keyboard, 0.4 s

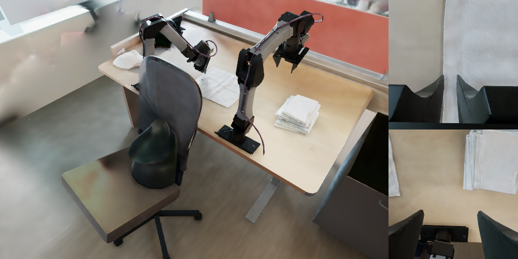R 418 662 1026, 26 90 36, 77 3 -64, 69. L 58 931 1398, 42 69 58, 80 1 -60, 16. Camera 965, 0 73 69, 100 1 0

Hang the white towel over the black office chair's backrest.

R> a37 f50 w45 i7 q23 j3 x29 L> a6 r25 s13 k1 e2 j1 z24
